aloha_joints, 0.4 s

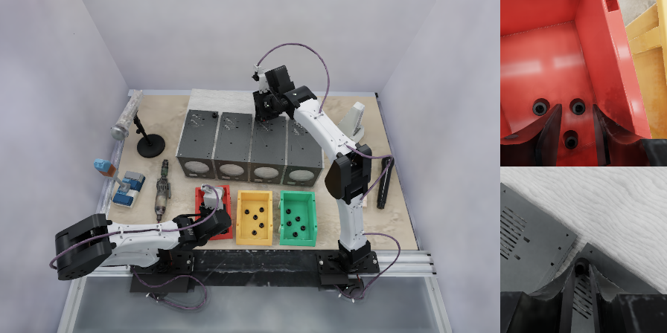R joints 27 122 121 -47 -8 5, 470 -15 202, 51 45 -73, 49 -85 -18, 16. L joints -67 64 16 -7 -34 -50, 150 121 25, 68 -24 -69, -17 -97 16, 31. Camera -143 22 970, 47 -1 -88, 0 -100 1
[-1.175, 1.118, 0.280, -0.126, -0.587, -0.876, 0.36, 0.478, 2.133, 2.111, -0.814, -0.147, 0.093, 0.19]

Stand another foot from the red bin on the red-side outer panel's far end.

[-1.178, 1.125, 0.279, -0.123, -0.583, -0.885, 0.36, 0.480, 2.126, 2.106, -0.801, -0.141, 0.094, 0.13]
